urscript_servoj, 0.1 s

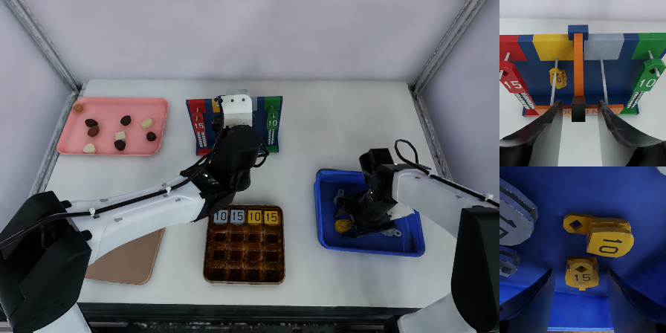R joints 2 99 52 -43 0 78, 267 -261 18, 1 0 -100, -96 -26 -1, 46. L joints -47 110 73 19 -48 -13, 441 14 193, 98 5 -21, 5 -100 1, 33. Camera 27 -23 737, 49 1 -87, 1 -100 0
servoj([0.0354, 1.7229, 0.9132, -0.7591, -0.0050, 1.3553]) # right
rq_move(124) # right
servoj([-0.8195, 1.9268, 1.2690, 0.3353, -0.8310, -0.2340]) # left
rq_move(161) # left

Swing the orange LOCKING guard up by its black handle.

rq_move(127) # right
servoj([-0.8195, 1.9268, 1.2690, 0.3369, -0.8310, -0.2340]) # left
rq_move(177) # left
